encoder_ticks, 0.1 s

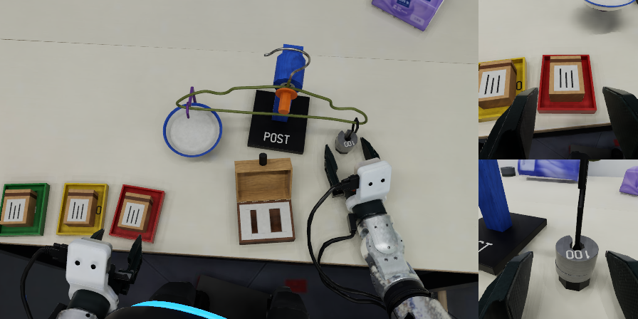R joints -36 -37 68 40 64 -38 2, 399 -108 32, 88 46 -11, 47 -88 0, 59. L joints 63 46 -12 -57 -27 2 35, 144 193 77, 86 10 -49, 11 -99 0, 53. Camera 82 -9 712, 34 10 -94, 27 -96 0
1639,1626,2827,2500,2781,1615,2066,59,2765,2574,1907,1394,1745,2068,2441,53

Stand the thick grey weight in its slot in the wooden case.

1625,1650,2819,2539,2794,1624,2080,59,2765,2574,1907,1394,1745,2068,2441,53
